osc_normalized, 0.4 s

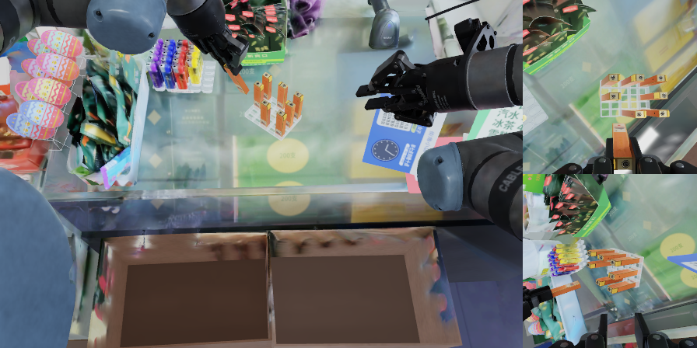R 484 -198 197, 36 64 -67, -34 -58 -74, 28. L 574 26 174, 5 -32 -95, -62 -75 22, 18. Camera 71 -7 753, 45 -2 -89, -3 -100 1

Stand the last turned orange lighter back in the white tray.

[0.003, -0.027, -0.008, -0.064, 0.035, -0.015, 0.35, 0.018, -0.072, -0.249, -0.004, 0.011, -0.002, 1.00]
